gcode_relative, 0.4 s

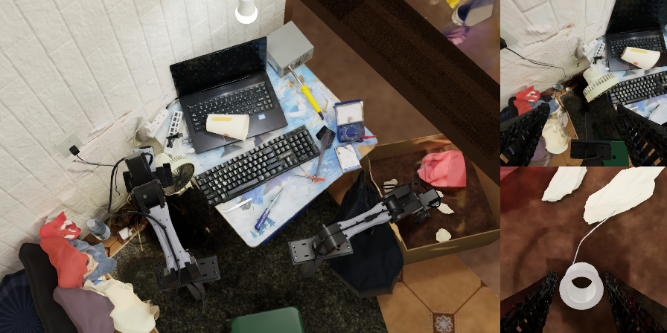R 146 -712 14, 10 -32 -94, -96 -30 0, 67. L 269 275 710, 53 2 -85, 1 -100 -2, 93. Camera -355 84 2518, 31 -6 -95, -19 -98 0

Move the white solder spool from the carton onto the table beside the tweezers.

T1 G91 G1 X5.0 Y-6.9 Z7.3 A-0.6 B-1.4 C0.9 S61.5
T2 G91 G1 X-0.2 Y0.3 Z0.0 A0.0 B0.0 C0.0 S94.0
